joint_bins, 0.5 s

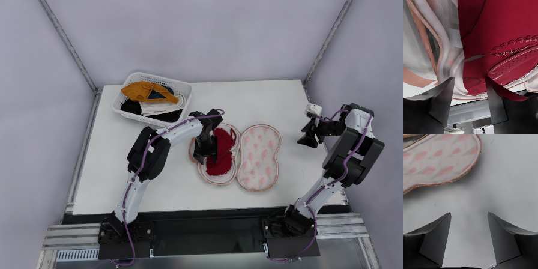R joints -36 108 83 -71 -52 -97, 338 -406 120, 40 68 -62, 86 -51 -1, 60. L joints -43 129 100 -56 10 -37, 278 -15 27, -5 -18 -98, -10 -98 19, 47. Camera -163 19 953, 53 -1 -85, -3 -100 -1

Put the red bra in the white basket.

128 128 128 128 128 128 175 128 131 126 128 126 128 12
